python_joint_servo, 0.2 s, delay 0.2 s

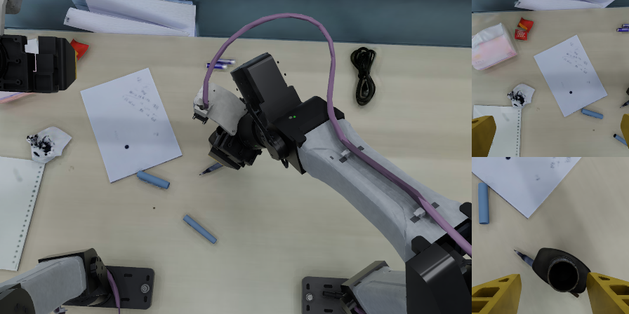R joints 36 87 55 -29 -17 -26, 260 16 113, 20 51 -84, 92 -40 -2, 49. L joints 13 77 96 -83 7 11, 273 271 315, 46 -2 -89, -1 -100 2, 94. Camera 14 -15 796, 29 2 -96, 5 -100 0
right.servo_j([0.624, 1.512, 0.955, -0.513, -0.301, -0.452])
right.gripper.move(0.049)
left.servo_j([0.222, 1.339, 1.683, -1.457, 0.122, 0.195])
left.gripper.move(0.094)

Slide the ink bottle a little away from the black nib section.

right.servo_j([0.636, 1.549, 0.945, -0.433, -0.276, -0.424])
right.gripper.move(0.048)
